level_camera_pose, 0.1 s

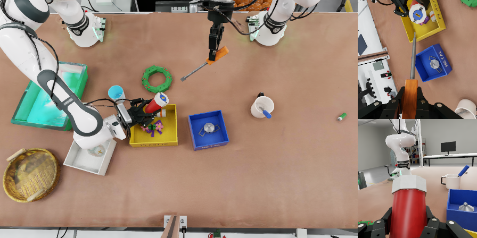R -115 882 366, 85 13 51, 51 6 -86, 53. L 109 634 449, -8 82 -56, 32 55 77, 22. Camera 1039, -1 95 32, 100 1 0
R471720342585513551551506414053 L527659362492582444532555577022

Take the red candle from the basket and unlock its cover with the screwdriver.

R477716341586507551551501414013 L527659362492583444532555577000
